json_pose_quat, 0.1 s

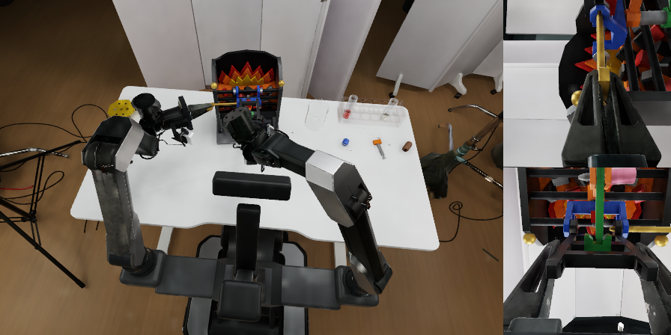R 379 29 243, 89 12 -44, -13 99 1, 60. L 427 164 227, 47 -89 1, 1 0 -100, 7. Camera -163 -15 902, 50 3 -87, 8 -100 1
{"right": {"position": [0.379, 0.029, 0.243], "rotation": [0.528, -0.052, 0.847, 0.037], "gripper": 0.060}, "left": {"position": [0.427, 0.164, 0.227], "rotation": [0.173, -0.166, 0.685, -0.688], "gripper": 0.007}}

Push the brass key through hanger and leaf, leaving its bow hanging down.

{"right": {"gripper": 0.019}, "left": {"position": [0.429, 0.149, 0.227], "gripper": 0.000}}
